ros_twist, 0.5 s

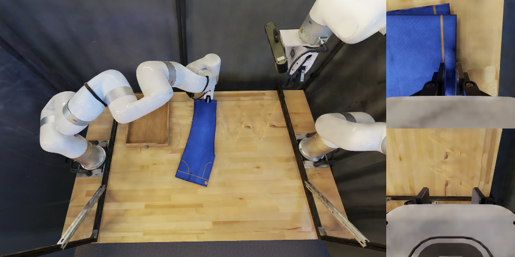R 161 -290 367, 0 0 -100, 100 0 0, 65. L 317 -47 20, 1 -1 -100, 99 -17 1, 12. Camera -281 56 890, 43 -1 -90, -4 -100 -1

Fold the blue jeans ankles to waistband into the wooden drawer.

right_twist: {linear: {x: 0.000, y: 0.000, z: 0.000}, angular: {x: 0.00, y: 0.00, z: 0.00}}
right_gripper: {position: 0.066}
left_twist: {linear: {x: -0.032, y: 0.024, z: 0.181}, angular: {x: -0.04, y: -0.06, z: 0.03}}
left_gripper: {position: 0.000}
